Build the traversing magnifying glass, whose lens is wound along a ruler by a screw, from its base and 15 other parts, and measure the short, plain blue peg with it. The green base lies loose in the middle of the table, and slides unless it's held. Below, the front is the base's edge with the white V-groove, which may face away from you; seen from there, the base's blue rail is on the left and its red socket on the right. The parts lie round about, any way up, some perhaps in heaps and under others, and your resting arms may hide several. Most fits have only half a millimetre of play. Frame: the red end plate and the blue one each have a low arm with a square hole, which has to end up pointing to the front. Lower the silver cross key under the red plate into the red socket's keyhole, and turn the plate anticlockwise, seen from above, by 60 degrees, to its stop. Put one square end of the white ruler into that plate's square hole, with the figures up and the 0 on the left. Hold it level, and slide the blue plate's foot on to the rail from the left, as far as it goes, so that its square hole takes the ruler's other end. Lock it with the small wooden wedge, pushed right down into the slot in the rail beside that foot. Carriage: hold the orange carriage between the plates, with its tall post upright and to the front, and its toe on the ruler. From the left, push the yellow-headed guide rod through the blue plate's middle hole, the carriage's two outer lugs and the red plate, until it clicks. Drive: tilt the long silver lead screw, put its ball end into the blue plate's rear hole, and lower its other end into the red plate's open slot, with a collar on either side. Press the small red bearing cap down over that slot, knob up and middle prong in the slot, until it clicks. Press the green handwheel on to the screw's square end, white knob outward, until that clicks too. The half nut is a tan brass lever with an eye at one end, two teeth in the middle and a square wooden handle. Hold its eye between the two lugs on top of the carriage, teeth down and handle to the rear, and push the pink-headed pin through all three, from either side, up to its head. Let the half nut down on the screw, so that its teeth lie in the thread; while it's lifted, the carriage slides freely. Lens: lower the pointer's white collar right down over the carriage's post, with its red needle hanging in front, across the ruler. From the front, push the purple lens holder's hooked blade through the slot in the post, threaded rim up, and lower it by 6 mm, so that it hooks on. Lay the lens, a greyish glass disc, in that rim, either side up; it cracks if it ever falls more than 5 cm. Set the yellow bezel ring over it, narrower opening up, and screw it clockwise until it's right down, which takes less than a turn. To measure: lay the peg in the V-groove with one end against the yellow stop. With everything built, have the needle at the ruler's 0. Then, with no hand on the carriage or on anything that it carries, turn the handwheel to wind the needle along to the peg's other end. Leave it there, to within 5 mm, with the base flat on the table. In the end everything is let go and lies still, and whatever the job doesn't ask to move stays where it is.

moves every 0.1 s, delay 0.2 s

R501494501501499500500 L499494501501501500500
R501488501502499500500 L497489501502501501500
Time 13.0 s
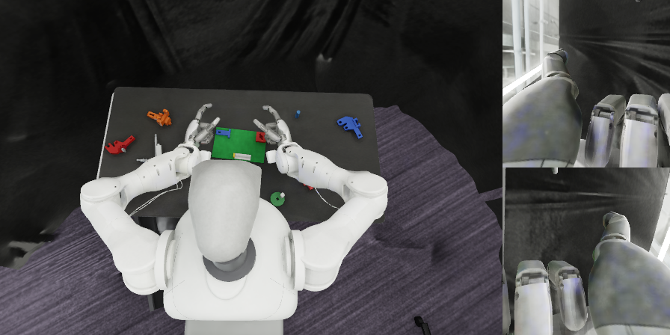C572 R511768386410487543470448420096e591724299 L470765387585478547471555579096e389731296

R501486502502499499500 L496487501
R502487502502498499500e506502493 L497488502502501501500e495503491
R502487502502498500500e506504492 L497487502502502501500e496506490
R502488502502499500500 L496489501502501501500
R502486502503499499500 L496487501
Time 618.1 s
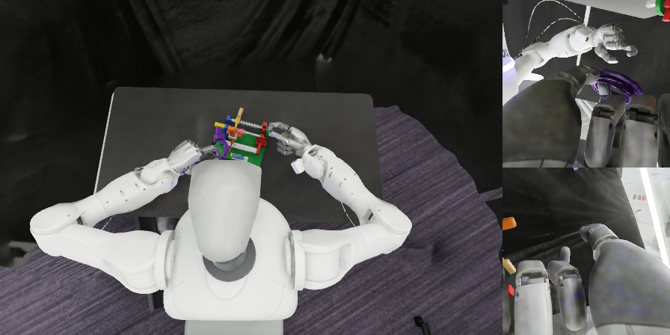C572 R523753365406467506516440422030e604727275 L477751338587547513518444581005e369716272

R513504504502504494500 L500511503495499505497
R510503502502504495500 L500508502497499504497
R510503502502504495500 L501508502497499505497
R512504503502504494500 L501510503495499505497
R513504503502504493500 L501511503495499505497
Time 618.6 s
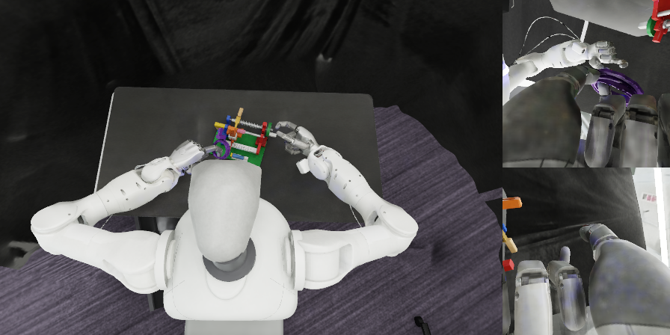C572 R529754367403477512504441419030e606724273 L477756340582556510522452585005e369716273

R513503503502504494500 L501511503495499505497
R511503503501503495500 L500508503496500504497
R510503503502504495500 L500508503496500504497
R512504503502504494500 L501510503496499505497
R513504503502504494500 L501510503496499505497
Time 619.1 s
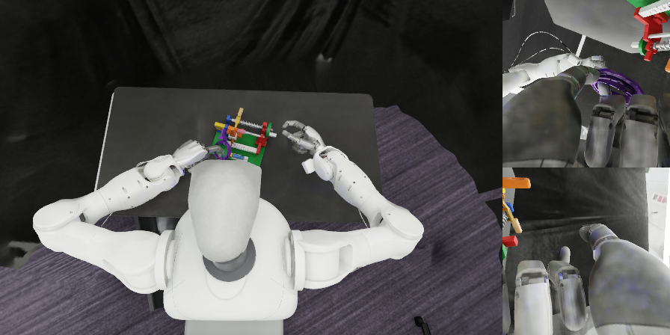C572 R535756369403487519492444418030e608720271 L477762341577564506525462589005e370716275

R513504503502505493500 L501510503495499505497
R510503502502504495500 L501508502496499504497
R510503502502503495500 L500509502496499504497
R512504503502504494500 L500511503496499505497
R513504504502504494500 L501510504495499506497
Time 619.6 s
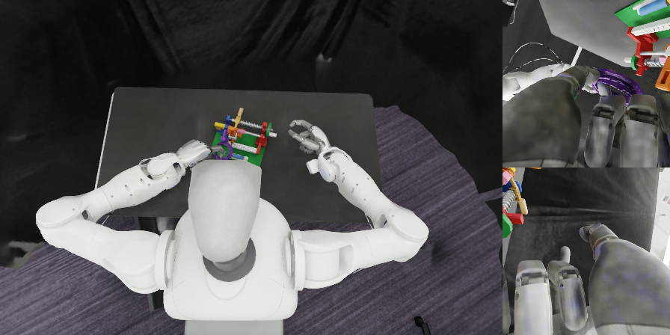C572 R541758370404496526479449417030e610718270 L478767342570571502527471592005e371717278

R513504503502504494500 L501510503495499506497
R511503502501504495500 L501508503497500504497
R510503502501503495500 L501508502497500503497
R510504503502503494500 L501508502496499504497
R510504503502504495500 L500508503496499504497
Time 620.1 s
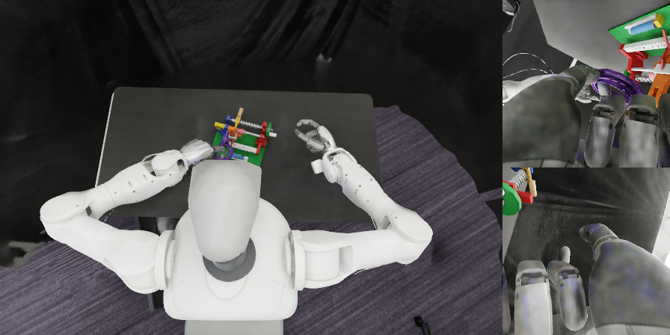C572 R547759371406505533468454417030e611715268 L478772343563577497528481594005e373718281

R509503502501503496500 L500508503496499504497
R508502501501503496500 L501507502497499504497
R508502502501503496500 L501506502497500503497
R506502501501502497500 L500505502
R505502501501501497500 L500504501498499502497
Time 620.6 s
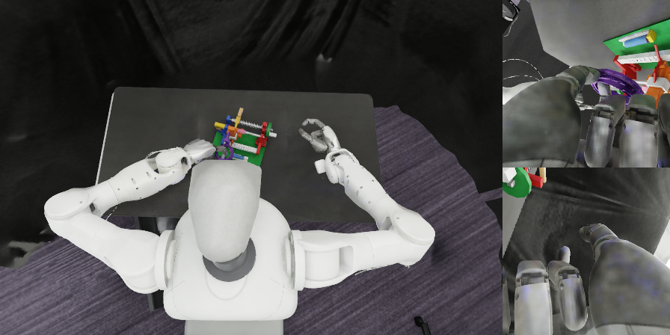C572 R552761373409512540459459418030e611713268 L478777344557582492528490595005e374719284

R505502501501501497500 L501504501498499502497
R506502501501502497500 L501503501498500502497
R505502501500502497500 L500504501
R504502501 L500503502499499502498
R504502501501501498500 L500503502
